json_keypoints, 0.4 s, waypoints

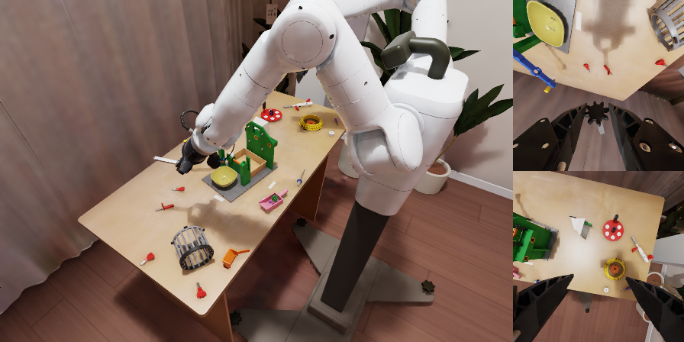R 443 -322 292, 18 0 -98, 16 -99 3, 87. L 520 324 245, 63 7 -77, -29 95 -15, 37. Camera -54 745 856, 41 -59 -69, -82 -57 0
{"right": {"points": [420.9, -322.6, 409.6, 434.4, -269.4, 290.1, 451.4, -375.5, 293.2]}, "left": {"points": [444.5, 315.8, 337.3, 512.3, 351.2, 240.5, 528.7, 297.1, 249.2]}}

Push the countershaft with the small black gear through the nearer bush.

{"right": {"points": [420.8, -322.8, 409.5, 434.1, -269.6, 290.1, 451.2, -375.6, 293.0]}, "left": {"points": [428.0, 291.9, 342.8, 505.4, 292.9, 250.6, 505.4, 273.0, 252.5]}}
